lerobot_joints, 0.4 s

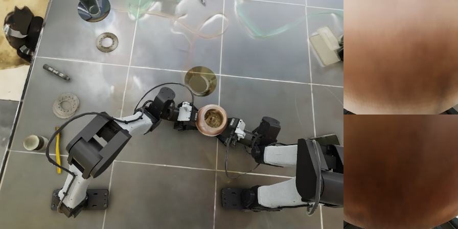R joints -11 106 17 38 -67 -49, 269 -205 22, 42 85 -31, 90 -44 -1, 60. L joints -41 135 70 33 55 26, 293 -131 25, -17 -94 -30, -98 18 0, 61. Camera 146 -4 772, 22 -3 -97, 0 -100 3
{"right_j1.pos": -11.1, "right_j2.pos": 105.8, "right_j3.pos": 16.7, "right_j4.pos": 37.7, "right_j5.pos": -66.8, "right_j6.pos": -48.6, "right_grip.pos": 61, "left_j1.pos": -41.2, "left_j2.pos": 135.1, "left_j3.pos": 70.4, "left_j4.pos": 33.4, "left_j5.pos": 55.1, "left_j6.pos": 26.2, "left_grip.pos": 62}

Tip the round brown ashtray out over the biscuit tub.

{"right_j1.pos": -9.5, "right_j2.pos": 93.5, "right_j3.pos": 20.2, "right_j4.pos": 25.6, "right_j5.pos": -72.2, "right_j6.pos": -49.4, "right_grip.pos": 60, "left_j1.pos": -43.3, "left_j2.pos": 128.9, "left_j3.pos": 71.4, "left_j4.pos": 30.3, "left_j5.pos": 57.9, "left_j6.pos": 26.4, "left_grip.pos": 60}
